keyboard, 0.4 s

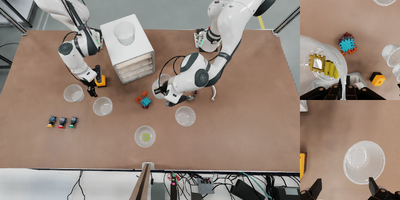R -385 875 350, 6 97 -23, 26 -24 -94, 89. L 30 787 317, -46 87 20, -83 -34 -45, 9. Camera 1050, -2 95 31, 100 2 0

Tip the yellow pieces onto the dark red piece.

L> a42 f7 s16 k2 e2 j11 x1
